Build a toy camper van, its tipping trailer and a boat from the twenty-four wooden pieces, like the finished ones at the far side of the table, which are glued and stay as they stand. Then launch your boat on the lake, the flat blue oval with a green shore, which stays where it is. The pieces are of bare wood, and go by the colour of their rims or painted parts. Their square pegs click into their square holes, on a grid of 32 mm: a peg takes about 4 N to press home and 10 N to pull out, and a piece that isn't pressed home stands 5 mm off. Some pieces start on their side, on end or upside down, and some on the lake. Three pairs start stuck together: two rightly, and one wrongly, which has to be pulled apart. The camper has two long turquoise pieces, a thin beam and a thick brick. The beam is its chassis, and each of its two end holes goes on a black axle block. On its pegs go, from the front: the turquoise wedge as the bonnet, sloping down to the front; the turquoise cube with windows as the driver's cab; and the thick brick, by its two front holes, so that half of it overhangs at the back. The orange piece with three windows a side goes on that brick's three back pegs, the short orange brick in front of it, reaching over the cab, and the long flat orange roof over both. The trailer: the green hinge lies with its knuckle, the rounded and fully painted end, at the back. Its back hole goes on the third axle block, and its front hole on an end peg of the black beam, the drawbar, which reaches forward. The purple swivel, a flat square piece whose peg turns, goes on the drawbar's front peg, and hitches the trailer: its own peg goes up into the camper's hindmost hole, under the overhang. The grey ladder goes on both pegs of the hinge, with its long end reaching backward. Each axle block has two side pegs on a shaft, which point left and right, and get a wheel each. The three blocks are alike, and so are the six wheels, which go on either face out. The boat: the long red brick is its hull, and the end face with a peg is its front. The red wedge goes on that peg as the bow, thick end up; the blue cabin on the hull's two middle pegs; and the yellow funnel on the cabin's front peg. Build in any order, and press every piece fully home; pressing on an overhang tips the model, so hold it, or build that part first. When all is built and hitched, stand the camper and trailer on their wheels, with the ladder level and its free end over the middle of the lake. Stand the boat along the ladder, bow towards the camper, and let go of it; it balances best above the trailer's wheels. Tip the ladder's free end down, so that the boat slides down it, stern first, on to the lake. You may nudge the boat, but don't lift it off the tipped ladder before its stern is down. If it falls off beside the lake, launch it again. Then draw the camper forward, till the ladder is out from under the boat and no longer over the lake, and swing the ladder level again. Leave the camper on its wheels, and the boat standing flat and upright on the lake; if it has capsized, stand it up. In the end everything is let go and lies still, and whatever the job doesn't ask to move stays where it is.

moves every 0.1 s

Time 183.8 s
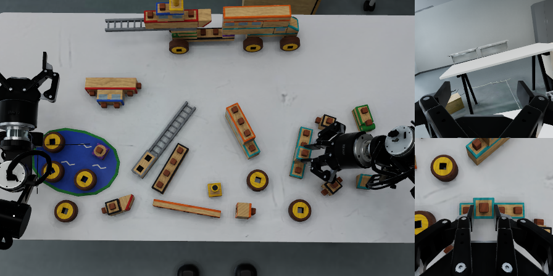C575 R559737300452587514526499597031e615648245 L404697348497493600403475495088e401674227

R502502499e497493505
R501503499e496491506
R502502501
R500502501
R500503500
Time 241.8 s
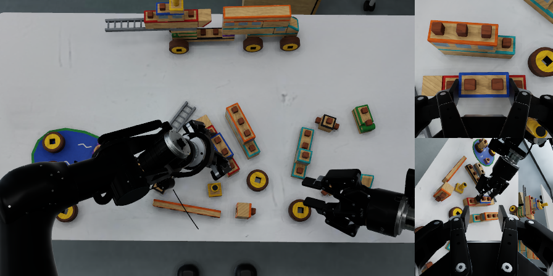C575 R548698274419549531483429568046e628626215 L510739304541587526449499586070e434654263

L500500500500500500512
hold
hold
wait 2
L494488495
L488475491501501500500
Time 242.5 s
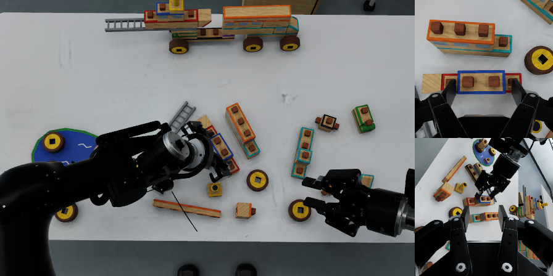C575 R548698274419549531483429568046e628626215 L509736302541587525450499586077e432652263

L484477483502508495500
L483487474503513491500e465477490
L480498470502514492500e468482488
L483501473503515492500
L487503475502513492463
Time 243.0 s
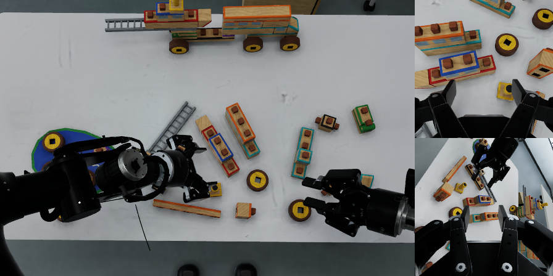C575 R548698274419549531483429568046e628626215 L503731289560578517473500596071e417646258

L487506476501510493463
L491503482501508494475
L495507488500506497485
L500509493500504498491
L502510494500502498495
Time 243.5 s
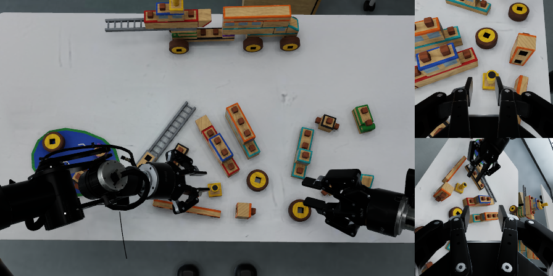C575 R548698274419549531483429568046e628626215 L501734282568573510485500599033e413647255

L502508494500502498500
L502507495500502499500
L502507496501502499500
L502507495501503499500
L501507496
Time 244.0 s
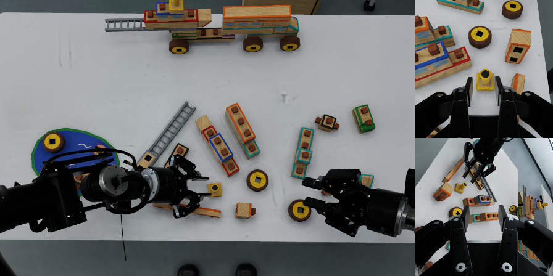C575 R548698274419549531483429568046e628626215 L502738280570571508489499599033e414650255

L501504498
L500502499
hold
hold
L507507500500500499500
L513514500
